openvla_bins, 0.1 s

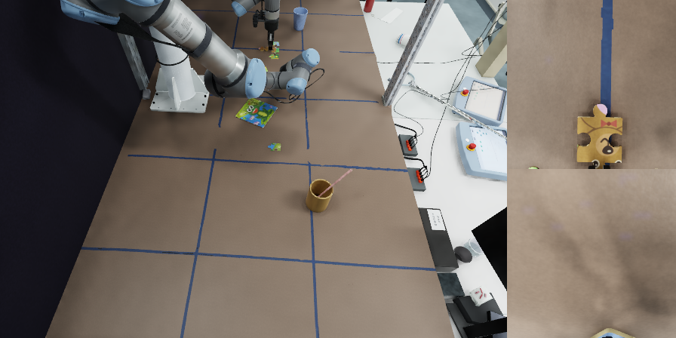R 95 -444 1506, -50 8 86, -65 63 -43, 0. L 95 -688 1677, 0 57 82, 6 -82 57, 10. Camera 1004, 0 -57 -82

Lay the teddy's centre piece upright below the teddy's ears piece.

128 128 128 128 128 128 1 128 128 127 128 128 128 72
